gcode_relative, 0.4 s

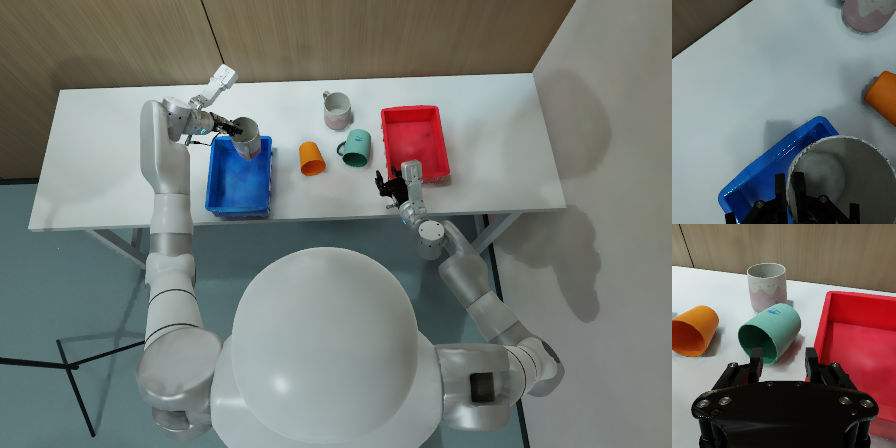R 543 -164 134, 89 31 -34, 32 -95 -1, 37. L 671 252 195, 50 -31 -81, -56 -83 -3, 7. Camera -7 -14 1184, 36 -1 -93, -2 -100 0

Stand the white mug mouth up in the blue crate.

T1 G91 G1 X0.0 Y0.0 Z0.0 A0.0 B0.0 C0.0 S38.1
T2 G91 G1 X2.6 Y4.0 Z-8.9 A-1.7 B2.2 C1.6 S0.0
